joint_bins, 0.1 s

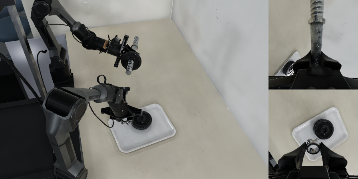R joints 48 92 -48 -5 32 -15, 233 -76 92, 24 15 -96, 90 -41 16, 46. L joints -12 81 -20 16 -40 -112, 346 191 192, 88 -36 -32, 37 8 93, 22. Camera 98 -745 994, 17 66 -73, 97 -25 0

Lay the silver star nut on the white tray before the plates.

126 136 121 133 138 130 85 128 128 128 128 128 128 0
